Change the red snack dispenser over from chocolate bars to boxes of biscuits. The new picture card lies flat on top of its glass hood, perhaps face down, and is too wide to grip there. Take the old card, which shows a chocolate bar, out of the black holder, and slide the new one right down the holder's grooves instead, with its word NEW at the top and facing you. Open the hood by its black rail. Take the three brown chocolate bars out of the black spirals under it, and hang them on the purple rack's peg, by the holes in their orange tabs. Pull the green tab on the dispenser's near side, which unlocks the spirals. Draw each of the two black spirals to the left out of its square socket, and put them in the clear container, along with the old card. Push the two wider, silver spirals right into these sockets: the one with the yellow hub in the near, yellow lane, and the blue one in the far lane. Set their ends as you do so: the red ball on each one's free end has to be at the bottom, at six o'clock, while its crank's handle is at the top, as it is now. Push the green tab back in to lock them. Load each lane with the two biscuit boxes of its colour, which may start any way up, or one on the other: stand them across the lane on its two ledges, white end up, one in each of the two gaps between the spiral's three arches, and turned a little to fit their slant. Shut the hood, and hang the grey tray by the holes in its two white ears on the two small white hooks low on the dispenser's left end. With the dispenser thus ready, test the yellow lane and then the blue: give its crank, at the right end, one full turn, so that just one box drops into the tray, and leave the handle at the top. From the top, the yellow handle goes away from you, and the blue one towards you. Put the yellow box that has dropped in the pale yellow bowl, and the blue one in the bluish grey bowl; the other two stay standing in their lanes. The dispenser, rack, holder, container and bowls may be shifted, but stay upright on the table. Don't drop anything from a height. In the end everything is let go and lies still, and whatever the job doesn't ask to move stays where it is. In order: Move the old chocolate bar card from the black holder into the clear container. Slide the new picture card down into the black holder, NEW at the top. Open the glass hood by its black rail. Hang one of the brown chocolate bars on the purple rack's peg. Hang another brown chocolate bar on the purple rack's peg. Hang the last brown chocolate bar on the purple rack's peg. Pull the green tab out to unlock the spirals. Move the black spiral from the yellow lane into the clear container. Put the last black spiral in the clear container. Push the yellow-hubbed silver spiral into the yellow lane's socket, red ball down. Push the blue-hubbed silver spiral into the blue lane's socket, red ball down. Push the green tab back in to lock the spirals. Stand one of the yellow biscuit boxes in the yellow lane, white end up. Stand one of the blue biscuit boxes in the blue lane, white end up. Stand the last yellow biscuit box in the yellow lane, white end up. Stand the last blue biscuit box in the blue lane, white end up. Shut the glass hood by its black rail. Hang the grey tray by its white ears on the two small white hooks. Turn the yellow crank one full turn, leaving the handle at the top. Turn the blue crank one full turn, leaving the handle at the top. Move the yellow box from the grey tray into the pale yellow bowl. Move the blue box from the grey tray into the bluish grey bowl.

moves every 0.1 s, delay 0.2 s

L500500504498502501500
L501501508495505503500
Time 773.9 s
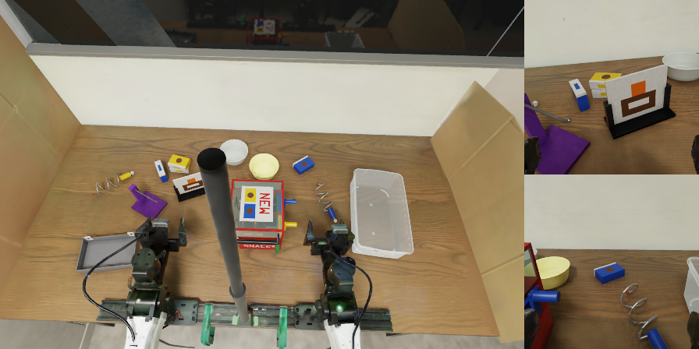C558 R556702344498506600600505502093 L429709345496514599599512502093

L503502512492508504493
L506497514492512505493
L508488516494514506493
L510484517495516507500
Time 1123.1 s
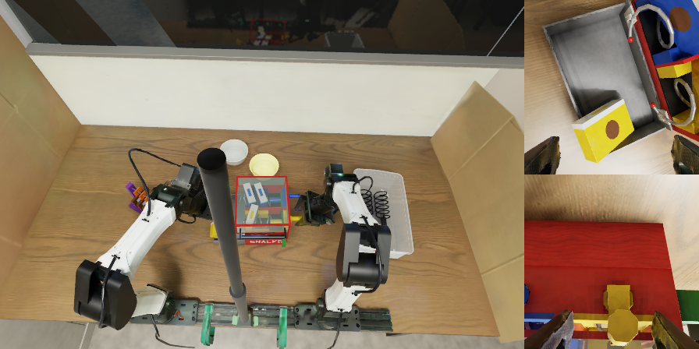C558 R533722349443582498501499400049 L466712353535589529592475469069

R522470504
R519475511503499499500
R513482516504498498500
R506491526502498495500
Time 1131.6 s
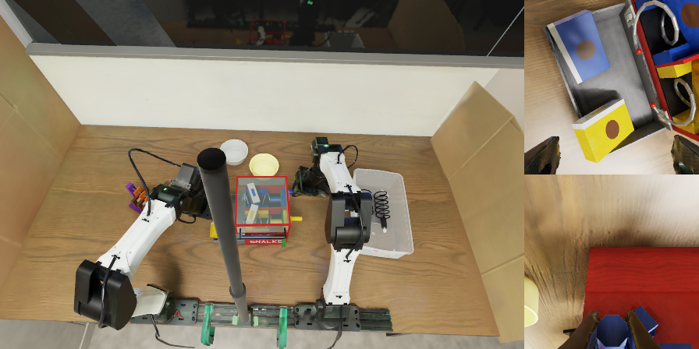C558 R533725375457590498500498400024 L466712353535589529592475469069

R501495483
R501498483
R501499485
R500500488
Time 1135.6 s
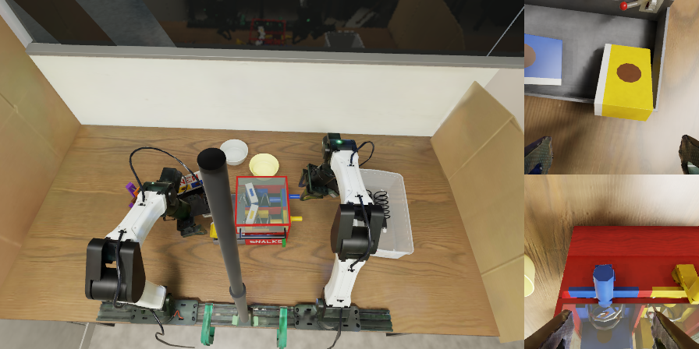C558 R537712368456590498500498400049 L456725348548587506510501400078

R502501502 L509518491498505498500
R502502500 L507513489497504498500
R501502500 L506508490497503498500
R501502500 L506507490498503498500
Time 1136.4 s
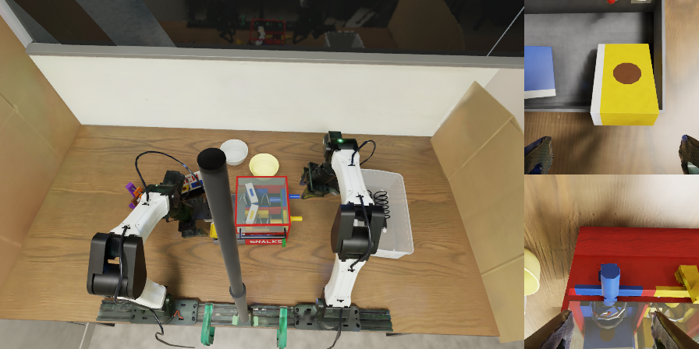C558 R538711369457590499501499400049 L457729347549587505503504400078

L502502498
L501501499
hold
hold
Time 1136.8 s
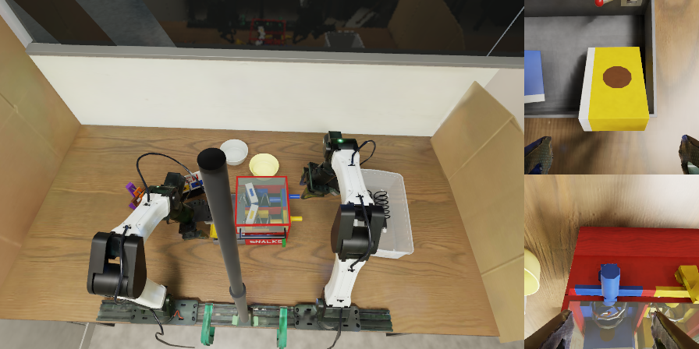C558 R538711369457590499501499400049 L458730346550586503502502400078

hold
L501504497499500501500
L503509495497501501500
L505513494497501501500
L505515497497500502500
L503510498
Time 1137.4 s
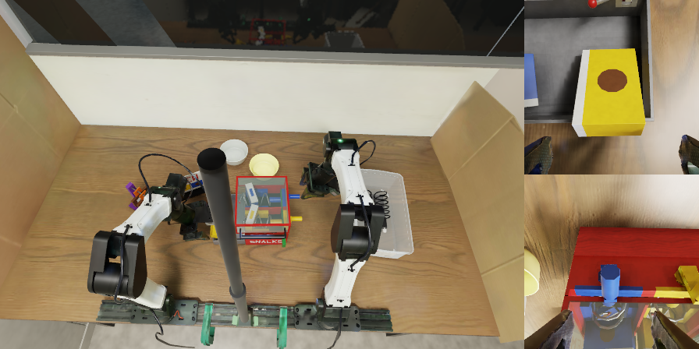C558 R538712369457590499501499400049 L459733345550586501499501400078

L502509499498498502500
L501509500498497502500
L502510500498497502500
L500508500498497502500
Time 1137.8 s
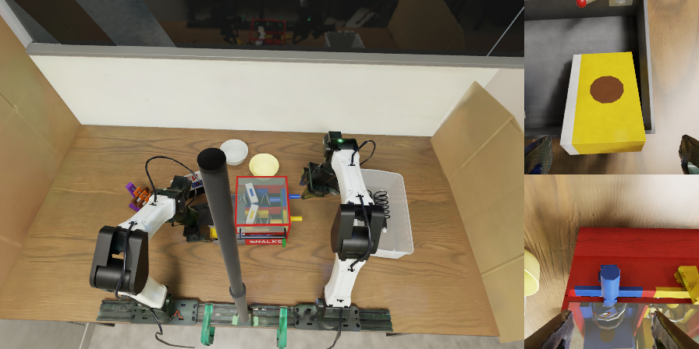C558 R538712369457590499501499400049 L461735345551586500498501400078

L500506502499496502500
L500505504500496502500
L501505505500496502500
L499505504499496503500
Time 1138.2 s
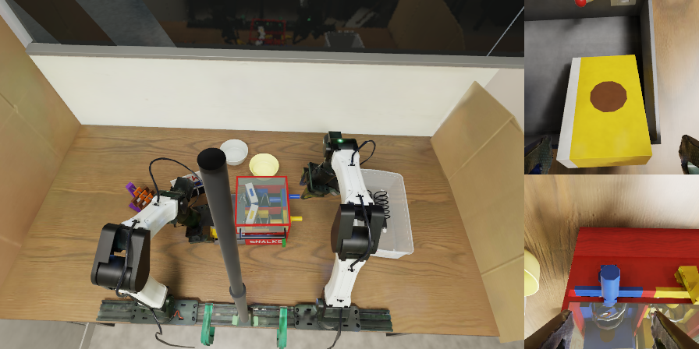C558 R538712369457590499501499400049 L462737346551586501498502400078

L498503502498496503500
L497502501498497503500
L497501501499497502500
L497501502499497502500
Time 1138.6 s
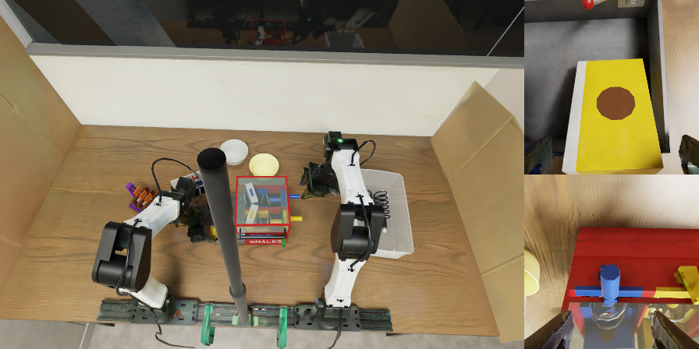C558 R538712369457590499501499400049 L463738346550586502499502400078

L497501502499497502500
L497501501499498502500
L498500501
hold
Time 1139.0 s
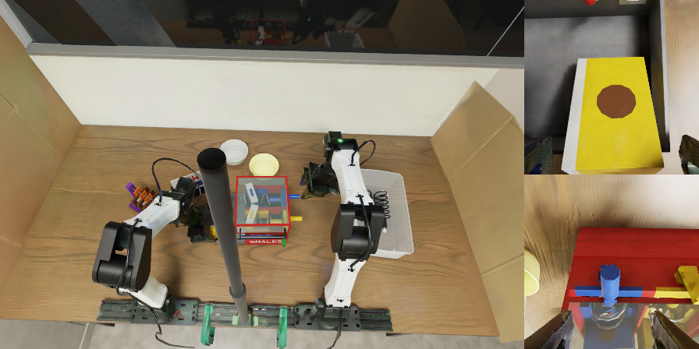C558 R538712369457590499501499400049 L463738346549587502501501400078

hold
hold
hold
L500499502
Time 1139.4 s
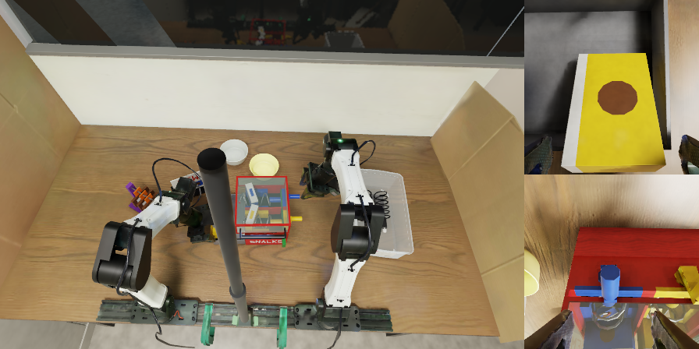C558 R538712369457590499501499400049 L462738346548588501502501400078

L500498502
L500498502
L501498503
L501498503
L500498503
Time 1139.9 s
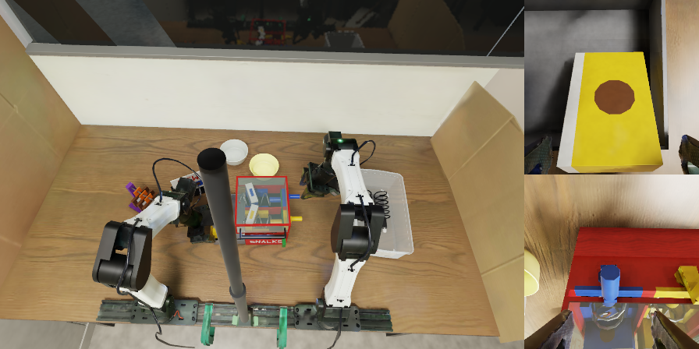C558 R538712369457590499501499400049 L462738346548588501502500400078

L500498502
hold
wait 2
L500500500501500500460
L500500500501500500460
